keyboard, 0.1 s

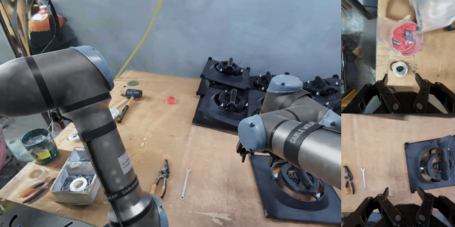R 299 560 464, 0 100 -1, 97 -1 -23, 87. L -495 664 765, 0 100 0, 99 0 -14, 84. Camera 729, 0 60 80, 100 0 0

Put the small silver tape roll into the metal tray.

L> a1
